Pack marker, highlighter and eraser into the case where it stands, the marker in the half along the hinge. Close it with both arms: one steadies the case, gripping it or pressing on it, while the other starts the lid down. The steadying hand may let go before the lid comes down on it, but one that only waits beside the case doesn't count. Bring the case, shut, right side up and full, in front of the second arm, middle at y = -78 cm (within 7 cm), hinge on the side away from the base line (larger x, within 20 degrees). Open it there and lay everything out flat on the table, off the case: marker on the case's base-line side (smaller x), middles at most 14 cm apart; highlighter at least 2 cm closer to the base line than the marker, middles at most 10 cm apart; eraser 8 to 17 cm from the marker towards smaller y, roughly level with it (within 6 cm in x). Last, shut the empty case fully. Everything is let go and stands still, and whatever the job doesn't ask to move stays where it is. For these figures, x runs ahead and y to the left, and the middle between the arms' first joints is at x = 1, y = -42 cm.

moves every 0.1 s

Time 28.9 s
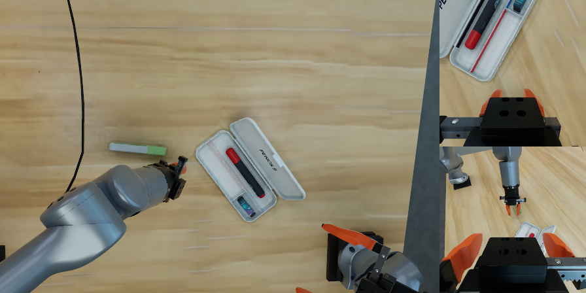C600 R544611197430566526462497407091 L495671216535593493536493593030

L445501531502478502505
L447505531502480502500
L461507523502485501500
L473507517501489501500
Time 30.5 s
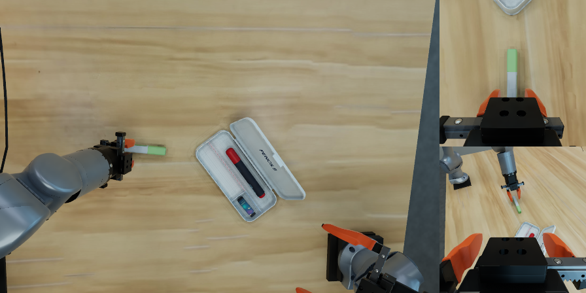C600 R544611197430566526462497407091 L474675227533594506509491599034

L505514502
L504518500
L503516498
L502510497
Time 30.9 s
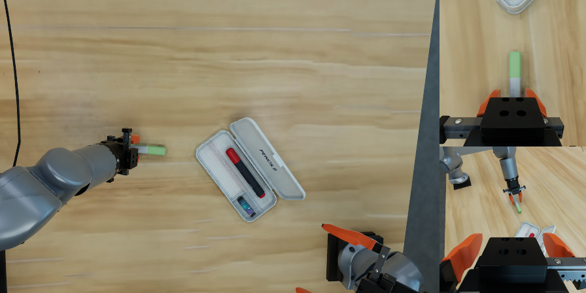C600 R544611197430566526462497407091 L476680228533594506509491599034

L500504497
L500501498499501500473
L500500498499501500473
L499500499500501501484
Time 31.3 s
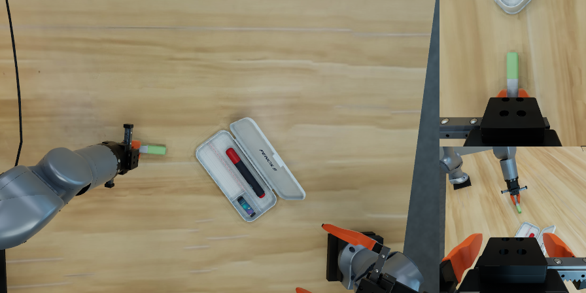C600 R544611197430566526462497407091 L476680228533594505510491599015

L499501500500500501493
L500501499500500500493
L500500499500501500493
hold
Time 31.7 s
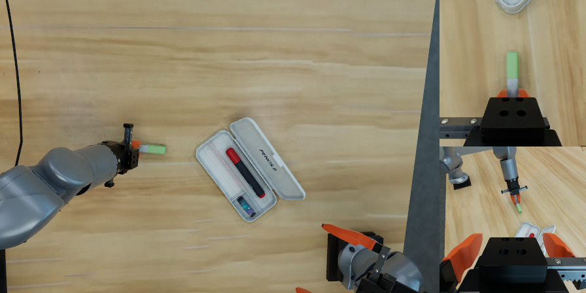C600 R544611197430566526462497407091 L476680228533594505510491599015

hold
hold
hold
L501490498500501500490
L502479496500503500490
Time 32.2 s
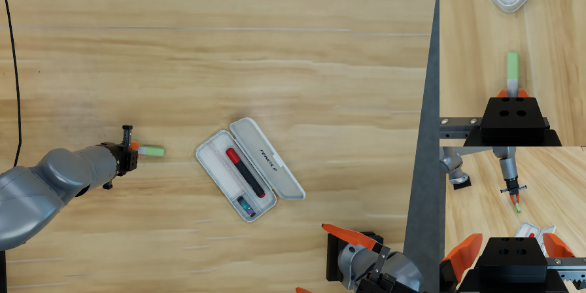C600 R544611197430566526462497407091 L475678227532595504512492599015

L522474493500513499490
L540475489500521499490
L554485485501528499490
L560493482501532499490
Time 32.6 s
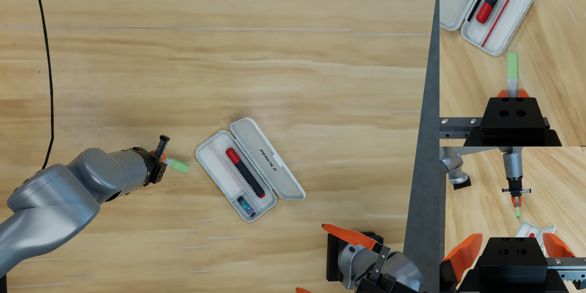C600 R544611197430566526462497407091 L492670222532595494543491590015

L564502480500533500490
L566507480500532500490
L552510484500525500490
L538511489500518500490
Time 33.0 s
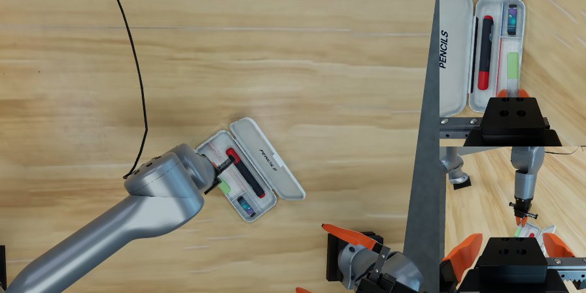C600 R544611197430566526462497407091 L514672216526595481576492565015

L519506496500508500490
L507503498
hold
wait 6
L501508499500501500490
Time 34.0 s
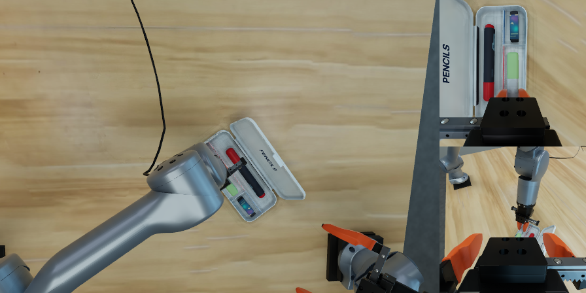C600 R544611197430566526462497407091 L518673216526595481578491562015

L502516498500503500490
L502518496
L503516496
L502509497
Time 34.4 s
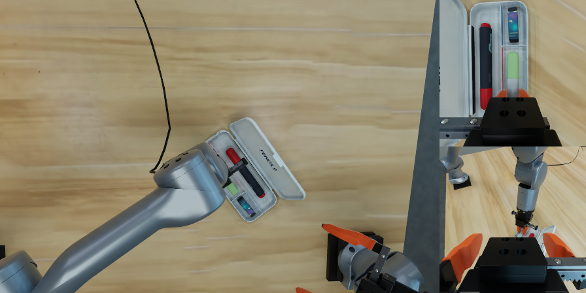C600 R544611197430566526462497407091 L519679215526595480580491560015

L500504499
L499501499500500500514
L499500499500500500510
L499500499500500500507
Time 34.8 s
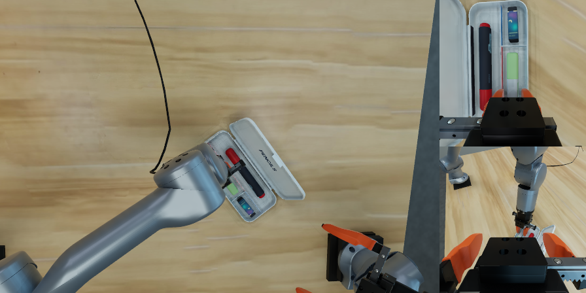C600 R544611197430566526462497407091 L519679215526595480580491560024

hold
hold
hold
R501508504498503496500 L498491503
R501516508496506491500 L495481506499499500500
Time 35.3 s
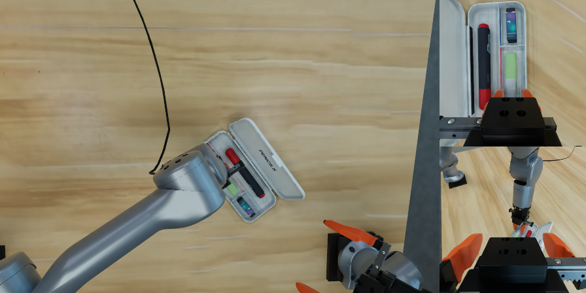C600 R545613199434569528458497409091 L518677214525595479580492560024

R498526509493508485500 L497481510499489497500
R497532511490510482500 L498487511498479495500
R496537512489511480500 L495488511497472494500
R498539515489513479500 L494486516497467492500
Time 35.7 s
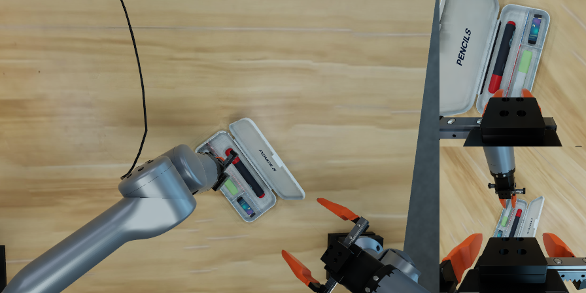C600 R546626205460587528441499419091 L518671219539591487555489583024

R497540514488513478500 L492488518497467492500
R498539515488514477500 L492492517497469493500
R499536515488514478500 L492496519497468492494
R499533513489514479500 L492498520497466492494
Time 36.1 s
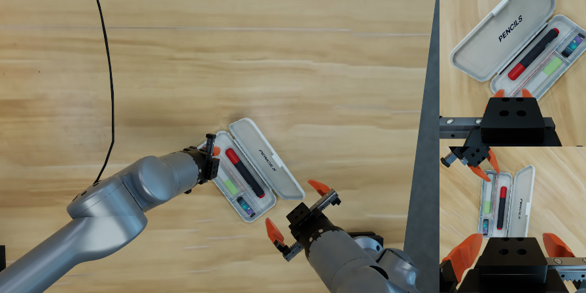C600 R545641211495598518427509433091 L516669226551586506507489599021

R500526510491512482500 L491503518496465492494
R499520507492509485500 L494506514496465492500
R499519508496505492500 L495511507496468493500
R499523510499502497500 L498514503497470493500
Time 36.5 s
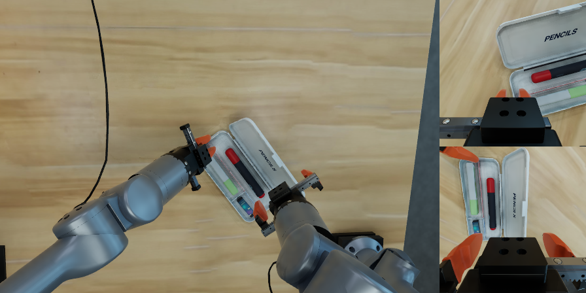C600 R545650214513599511422517440091 L514671232553580529456496590017

R503521506 L498514500498477495500
R504519504 L499512497498485497500
R503511502 L500506499499493499500
R502504500 L500503499
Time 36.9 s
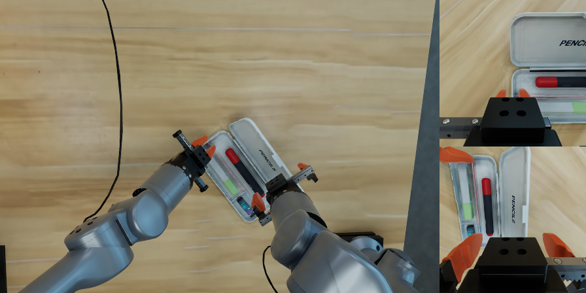C600 R545655215514598510422517440091 L514674232550578537440500580017

hold
hold
R500504501 L504506503
R500508501 L507512505500499500500
R501510500 L508513505
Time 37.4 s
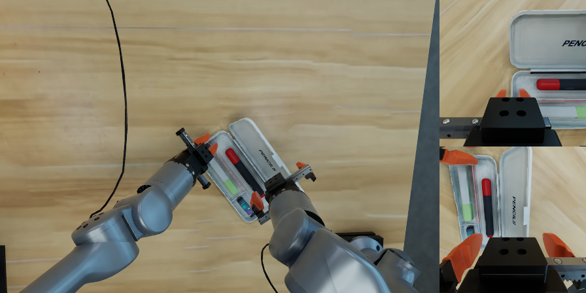C600 R545657215514598510422517440091 L515677233549579537439500580017

R501510500 L506511505
R501510500499499500500 L506509505
R501510500 L506509505
R501510499 L503506504
